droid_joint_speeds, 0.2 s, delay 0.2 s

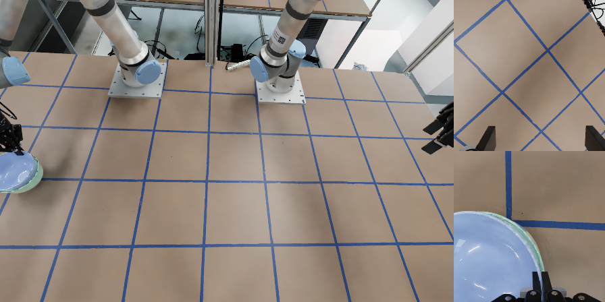R joints 39 -76 116 -140 -78 39, 482 -679 90, 24 0 -97, -97 -1 -24, 4. L joints -58 -102 -66 -97 76 -18, 607 520 424, 18 -16 -97, 73 -64 24, 87. Camera 861 7 820, -48 8 -87, 2 100 8

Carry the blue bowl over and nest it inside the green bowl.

[0.00, -0.03, 0.00, 0.04, 0.01, 0.00, 0.64, 0.00, 0.00, 0.00, 0.00, 0.00, 0.00, 0.00]
